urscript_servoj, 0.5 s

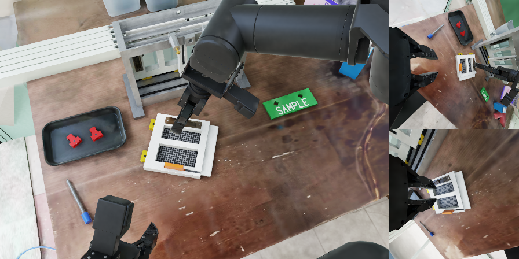R joints -99 -20 114 -67 76 -55 -12, 507 -32 82, 3 35 -94, -73 64 22, 32. L joints -93 77 -114 -153 107 30 50, 293 120 134, 47 -33 -82, -57 -82 0, 43. Camera 155 50 783, 42 -15 -89, -34 -94 0
servoj([-1.7279, -0.3452, 1.9875, -1.1752, 1.3288, -0.9581, -0.2178]) # right
rq_move(180) # right
servoj([-1.6173, 1.3393, -1.9859, -2.6712, 1.8615, 0.5165, 0.8800]) # left
rq_move(152) # left

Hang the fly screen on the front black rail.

servoj([-1.7532, -0.2404, 2.0276, -1.2080, 1.4019, -0.9856, -0.1650]) # right
rq_move(150) # left
